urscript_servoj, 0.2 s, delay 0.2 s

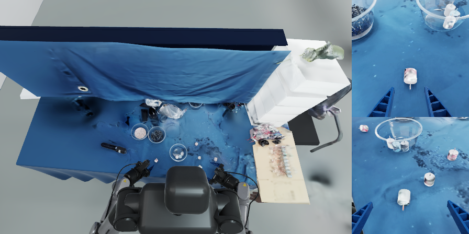R joints 31 -23 -15 -104 85 -66 -8, 200 -223 74, 50 69 -53, 80 -59 -1, 101. L joints 32 35 -7 -116 -100 -35 -20, 235 196 60, 57 -55 -61, -69 -72 0, 39. Camera 72 7 1363, 38 1 -92, 1 -100 0
servoj([0.5461, -0.3977, -0.2684, -1.8217, 1.4853, -1.1524, -0.1347]) # right
rq_move(0) # right
servoj([0.5653, 0.6176, -0.1195, -2.0219, -1.7495, -0.6153, -0.3512]) # left
rq_move(156) # left

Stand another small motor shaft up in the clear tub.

servoj([0.5712, -0.3476, -0.2404, -1.7871, 1.4648, -1.1196, -0.2229]) # right
rq_move(155) # left
